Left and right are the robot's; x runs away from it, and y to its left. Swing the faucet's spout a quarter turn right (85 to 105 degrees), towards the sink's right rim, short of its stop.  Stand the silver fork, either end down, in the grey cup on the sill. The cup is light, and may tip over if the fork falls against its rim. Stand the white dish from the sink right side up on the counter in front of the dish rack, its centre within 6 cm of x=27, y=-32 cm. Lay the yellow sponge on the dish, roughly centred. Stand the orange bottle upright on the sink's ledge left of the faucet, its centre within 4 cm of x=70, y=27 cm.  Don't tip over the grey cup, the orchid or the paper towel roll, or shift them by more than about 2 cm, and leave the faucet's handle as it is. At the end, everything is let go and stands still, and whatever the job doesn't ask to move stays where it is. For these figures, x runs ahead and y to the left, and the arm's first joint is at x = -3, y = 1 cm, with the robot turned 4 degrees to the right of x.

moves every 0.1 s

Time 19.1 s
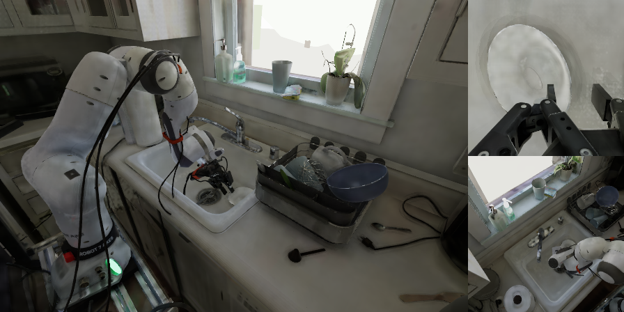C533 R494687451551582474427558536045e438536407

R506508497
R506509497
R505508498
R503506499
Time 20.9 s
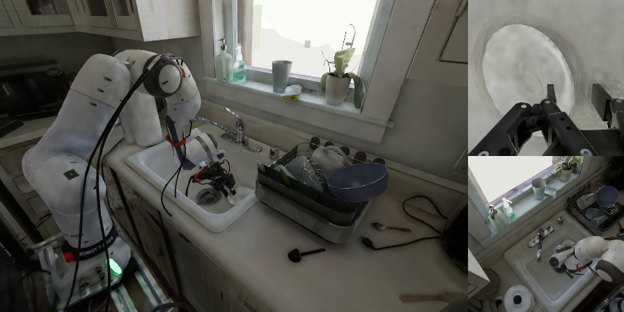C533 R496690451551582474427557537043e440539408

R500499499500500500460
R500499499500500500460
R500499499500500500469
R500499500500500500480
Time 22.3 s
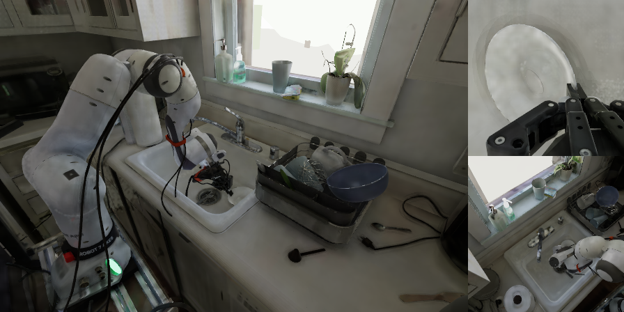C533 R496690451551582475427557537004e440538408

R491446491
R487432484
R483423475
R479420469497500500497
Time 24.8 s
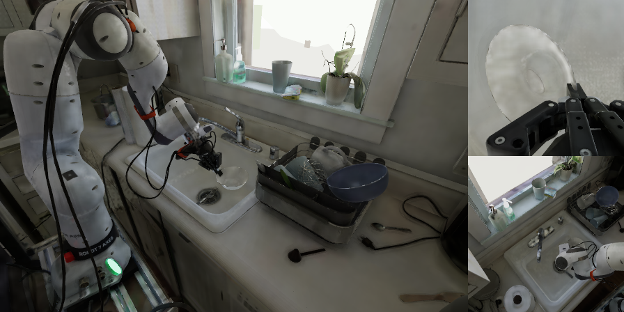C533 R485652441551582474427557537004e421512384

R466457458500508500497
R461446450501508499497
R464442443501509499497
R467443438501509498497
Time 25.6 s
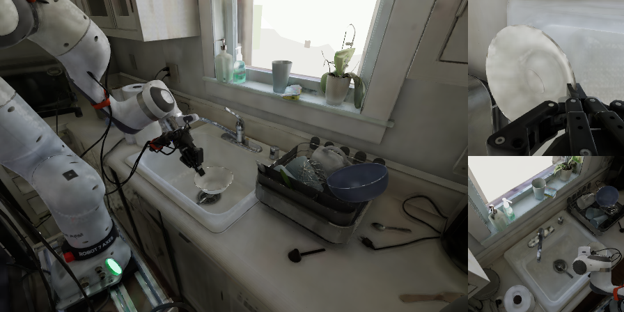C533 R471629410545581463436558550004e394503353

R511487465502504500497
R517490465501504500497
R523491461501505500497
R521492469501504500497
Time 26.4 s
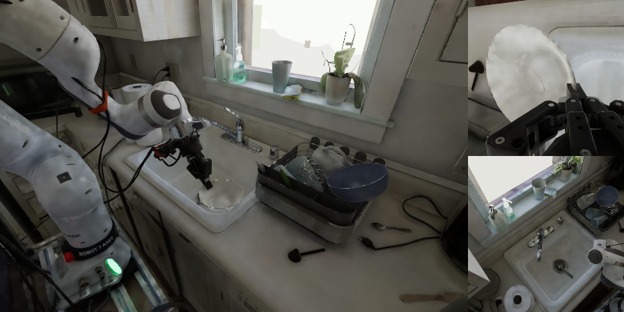C533 R480626389539582458441557557004e388504344

R531499475502501498497
R532499474502501498497
R536500470502501498497
R531501477
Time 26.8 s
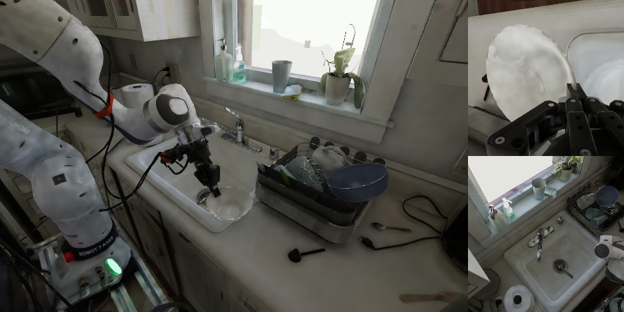C533 R487626379538582457444557559004e389504344

R532505476502500498497
R533510475502501498497
R534512474
R531521476501501499497
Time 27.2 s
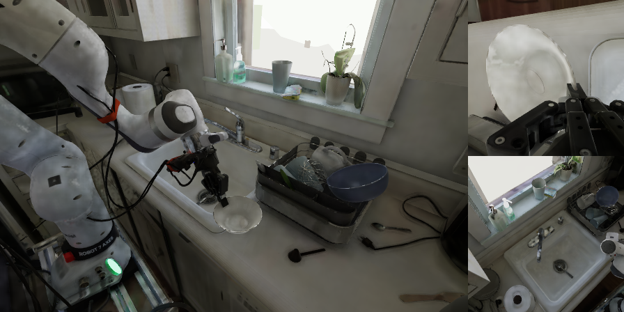C533 R492627371537582456446557561004e390504345

R528525482
R525527487
R521520494
R519519498
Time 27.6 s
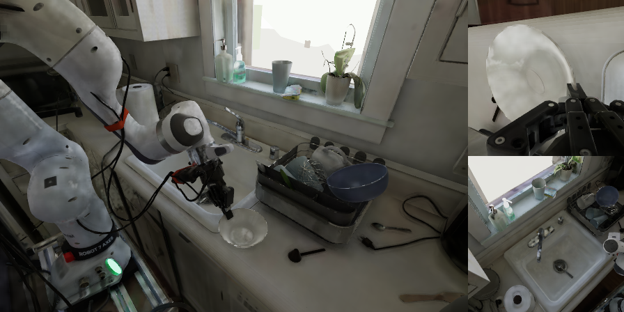C533 R496634365536582455445557561004e397503349

R518517500502500497497
R517517500502500497497
R516516500502500497497
R515515500502500498497
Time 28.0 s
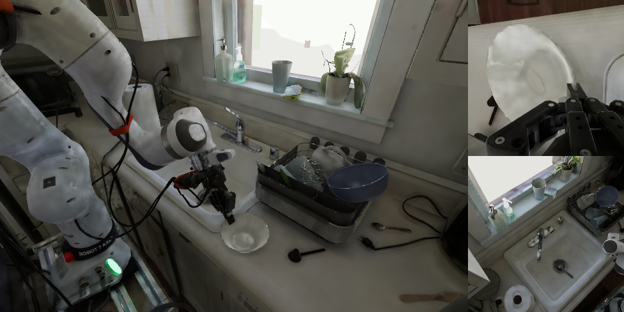C533 R497638364536582455445558560004e401503351

R514511501503500498497
R514510502503500498497
R514510503503500497497
R513512503502500497497
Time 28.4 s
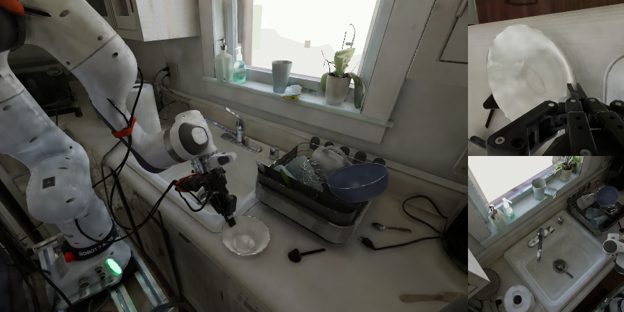C533 R498640364536582455445557560004e404503352

R512511503502500497497
R512509503502500498497
R512506503502500498497
R513504503503500497497
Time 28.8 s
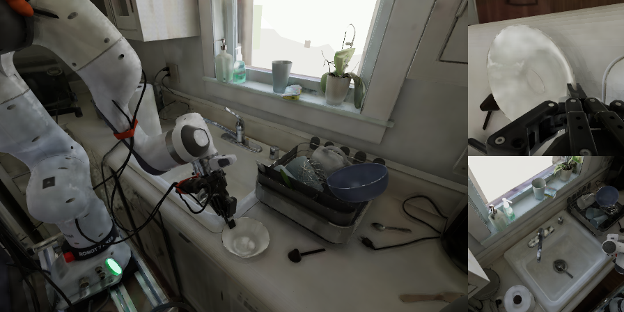C533 R498642363536582455445557560004e406503353

R512503504503500497497
R512503503503500497497
R509503502
R506503501
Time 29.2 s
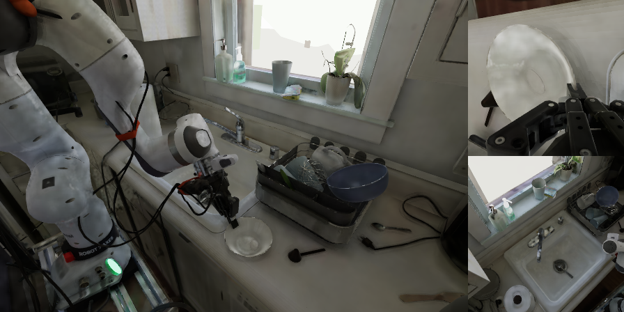C533 R500642364538582457446557561004e407503354

R503502501
R501501501
hold
hold
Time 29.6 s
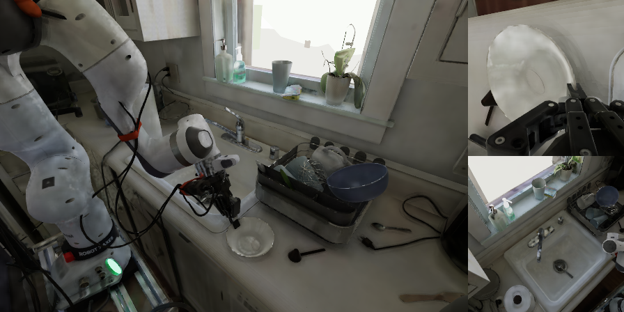C533 R501643364538582457446557562004e408503354

hold
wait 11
R499500500500500500529
R499500500500500500529
R499500500500500500527
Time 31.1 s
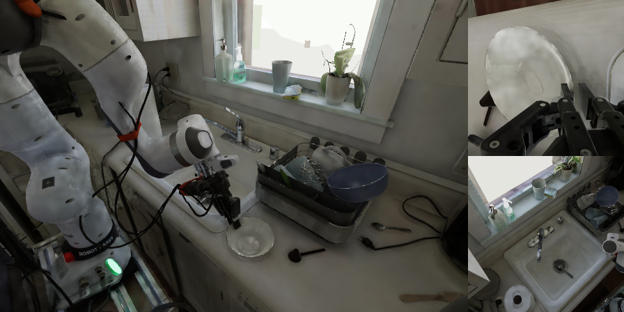C533 R500643364538582457446557562021e408503354

R500499500500500500516
R502498500500500500507
R502498500
R502498500
R502498500
R502498500
R502498500
R502498500
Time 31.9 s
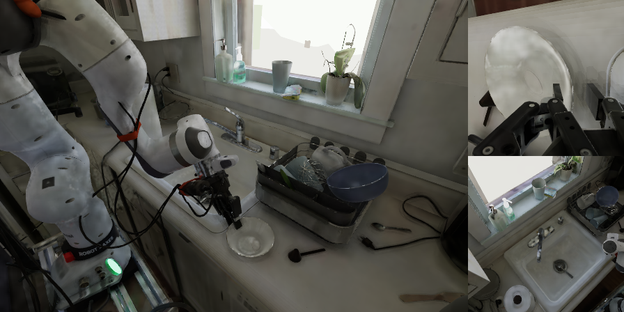C533 R500643364538582457446557562033e408503354

hold
hold
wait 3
R490482510
R481463521
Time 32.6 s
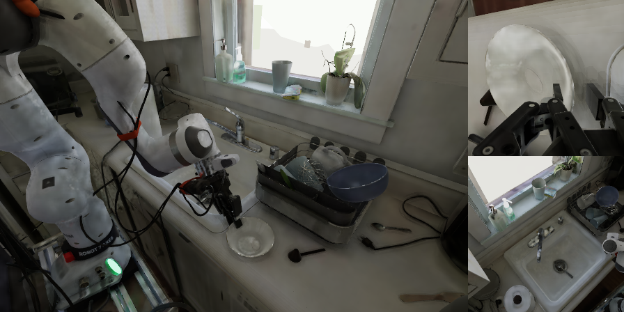C533 R501643365538583458446556563033e408503354

R473450535501498505500
R466445544503496509500
R464456545505495512500
R467469542505495513500
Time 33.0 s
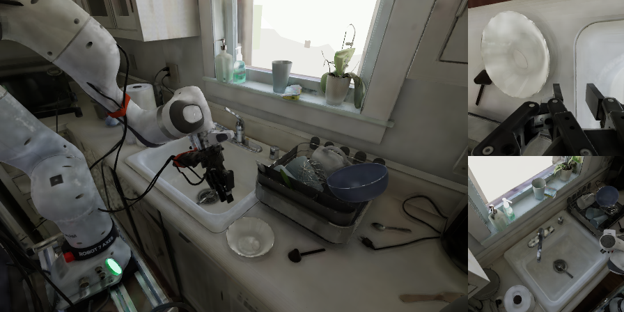C533 R493628380531588464440548564033e394503347

R472479539504495513500
R481489526502497509500
R484496528501497509500
R483502531501498509500
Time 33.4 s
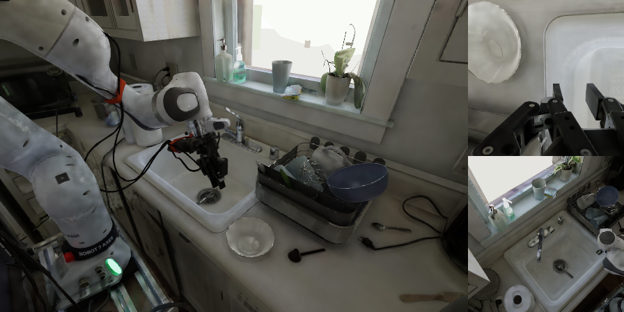C533 R487624389525592470434539564033e392504343

R481505538501497511500
R486505530500498509500
R487508532499498509500
R486511534499498509500
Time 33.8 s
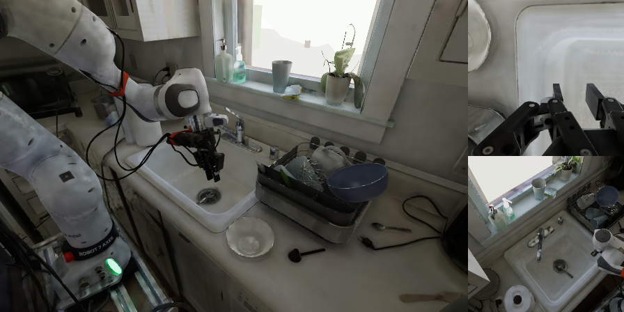C533 R482625399518595475429530564033e395503345

R484514540500498510500
R488512531499499508500
R488513533499499508500
R487515535499498508500
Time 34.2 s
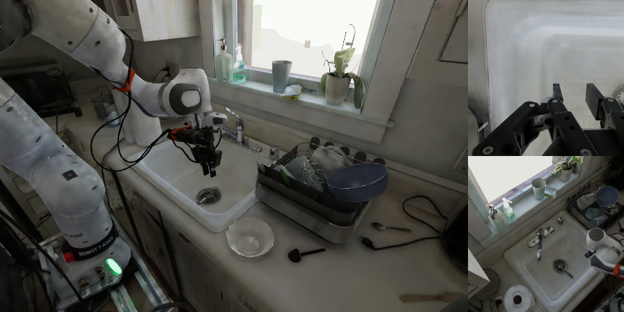C533 R478628410510597479426522563033e400503350

R485517541500498509500
R489515532499498507500
R489518534499498507500
R489521536500498507500
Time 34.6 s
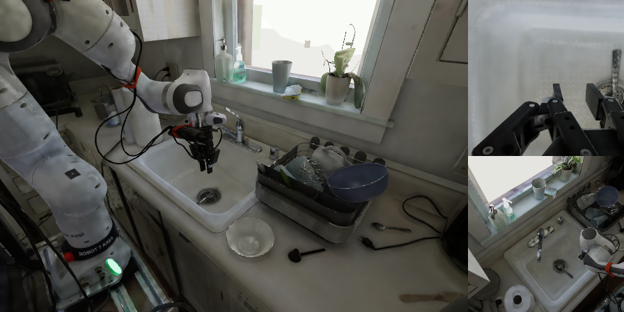C533 R473631420504598481423515562033e404503357

R486524541501498508500
R490520533500498506500
R491525534500498506500
R491529535501498506500
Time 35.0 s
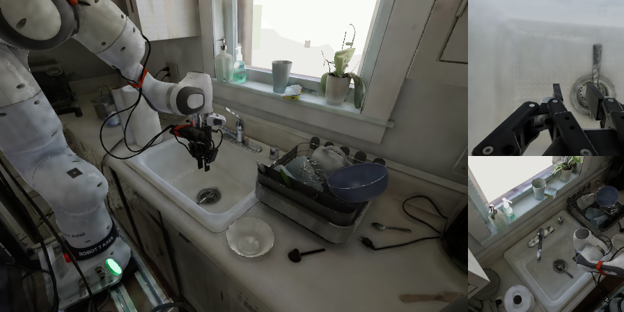C533 R470636429499599483421509561033e408504364

R489533539501499506500
R492528531500499505500
R492533530500499505500
R493537530500499505500
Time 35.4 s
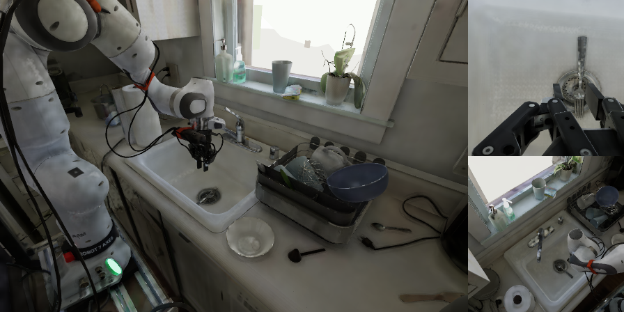C533 R467643438494599486420504560033e413506372

R492543532500499505500
R494536526499499504500
R495541524499499503500
R496544523
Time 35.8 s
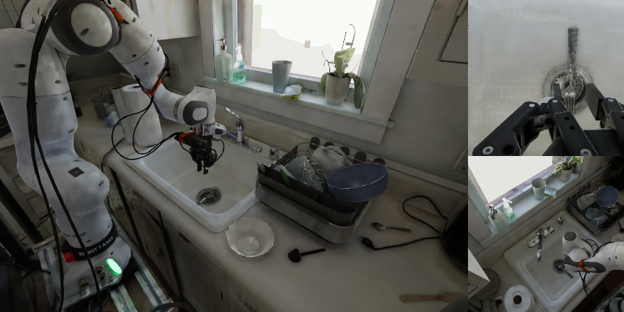C533 R466652445492599487420501559033e418510381

R495550523
R495542518
R496545517
R497547516
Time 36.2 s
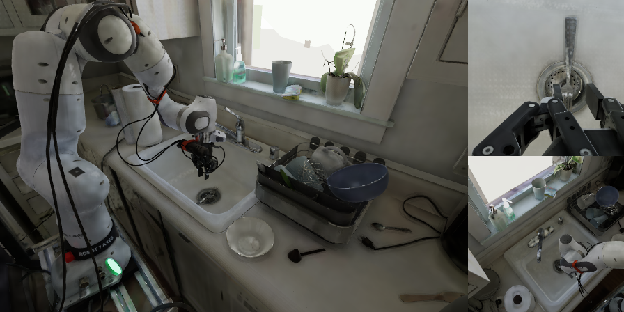C533 R466662449491599487419501559033e422514390

R497550517
R496544514
R495541513
R495537512
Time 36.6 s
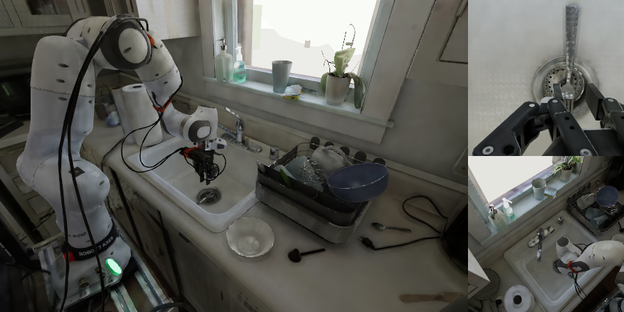C533 R466672452491599486419501558033e426520397

R495533512
R495530510
R494527509
R494524508
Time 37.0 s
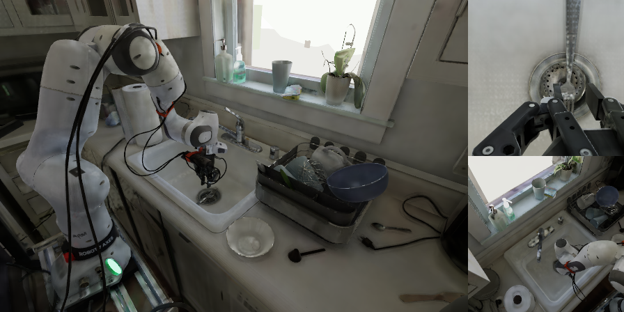C533 R466678454491599486418501558033e429524401

R493521507
R493520507
R493520506
R493520506
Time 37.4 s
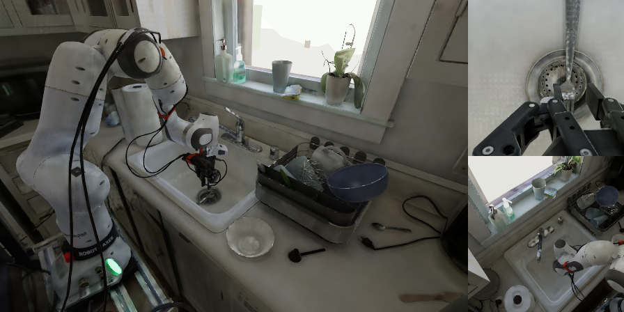C533 R466681455491599486418501558033e430526403

R493518505
R492515504
R492513503
R492511503
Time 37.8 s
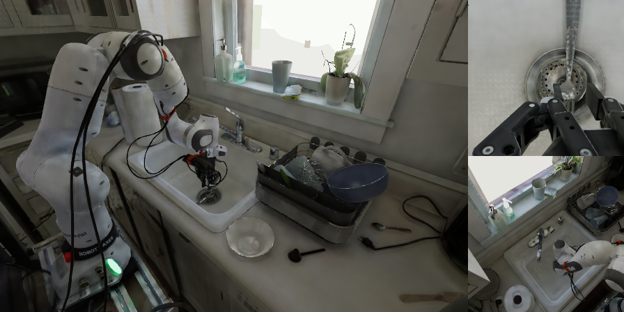C533 R467683456491599486418501558033e430528404

R492510502
R492510502
R493509502
R496507501
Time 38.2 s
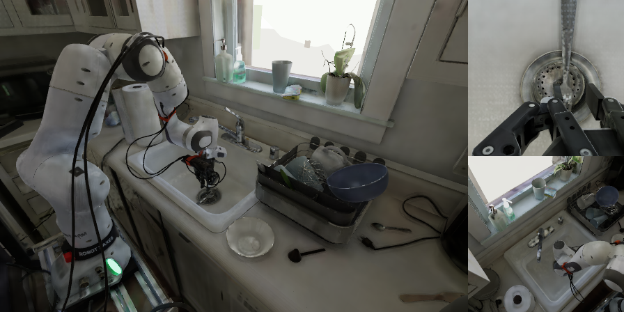C533 R465685456490598486419501558033e431529405

R498504501
hold
hold
R501498500
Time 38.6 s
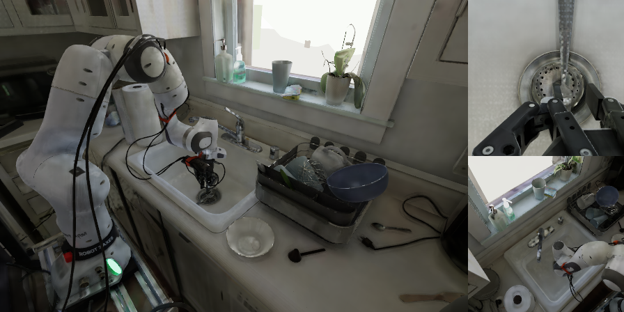C533 R464686456490598485419501559033e431529406

R500498499
R500498499
R500498499
R500498499
R500498499
R500498499
R500498499
R500498499
R500498499
R500498499
R500498498
R500499498
R500499498
R499500498
R499500498
R498509496
R497518494
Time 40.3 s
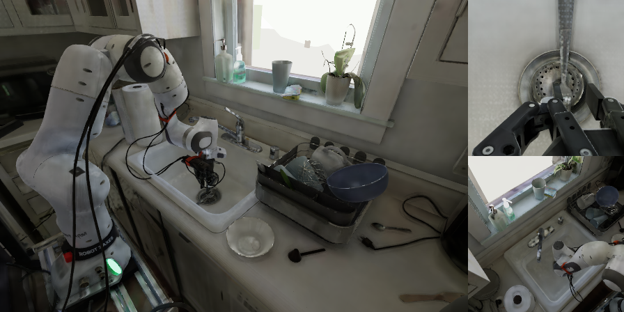C533 R464686456490598485420501559033e431530406

R498517495
R499523497
R500525499
R501526500
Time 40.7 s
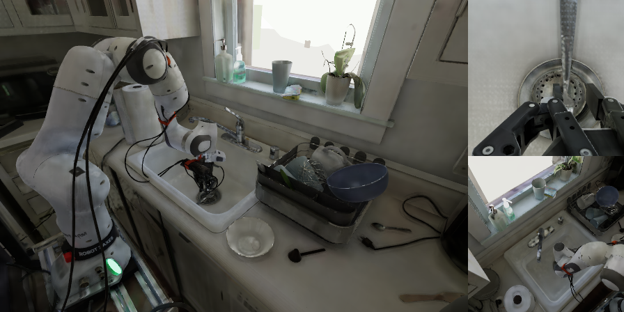C533 R463689454490598485420501559033e431531407

R501522501
R502520502
R502518503
R502518504
